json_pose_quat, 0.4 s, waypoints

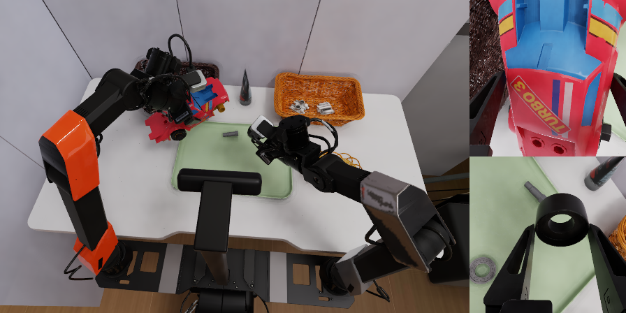R 322 -74 164, 68 51 -52, 72 -59 36, 45. L 378 124 201, 51 -32 -80, -79 -53 -30, 90. Camera -109 -34 799, 49 3 -87, 8 -100 1
{"right": {"position": [0.322, -0.074, 0.164], "rotation": [0.049, -0.747, -0.450, -0.488], "gripper": 0.045}, "left": {"position": [0.378, 0.124, 0.201], "rotation": [0.007, 0.815, -0.484, 0.319], "gripper": 0.090}}

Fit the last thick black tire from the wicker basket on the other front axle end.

{"right": {"position": [0.323, -0.018, 0.188], "rotation": [0.115, -0.725, -0.283, -0.617], "gripper": 0.030}, "left": {"rotation": [0.008, 0.815, -0.483, 0.319], "gripper": 0.050}}
